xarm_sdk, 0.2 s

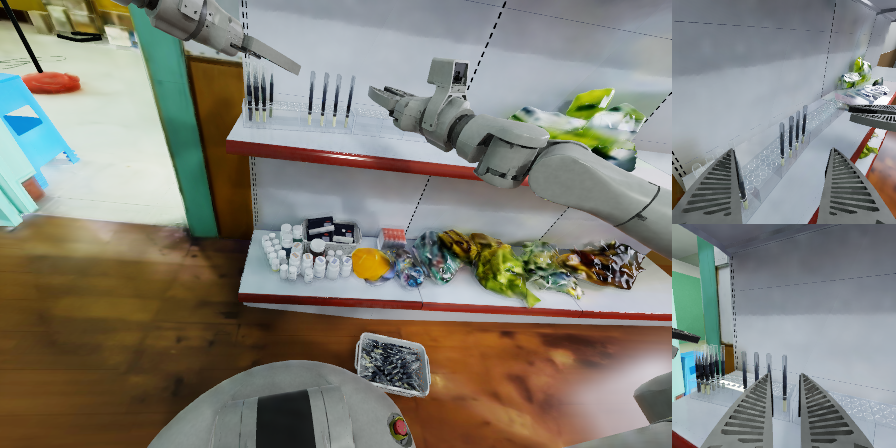R 675 -235 883, 96 28 -6, 28 -96 0, 35. L 726 -4 911, 53 -74 -41, -81 -59 0, 119. Base. Head -14 42. Camera 46 14 1047, 72 -23 -65, -19 -97 14
right.set_servo_cartesian([674.7, -235.4, 882.9, -175.6, -86.7, 11.7])
right.set_gripper_position(247)
left.set_servo_cartesian([726.4, -4.1, 910.9, 179.5, -65.6, -53.6])
left.set_gripper_position(846)
base.move(0.0, 0.0, 0.0)
head.move(-13.7, 42.1)

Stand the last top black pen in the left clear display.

finish()
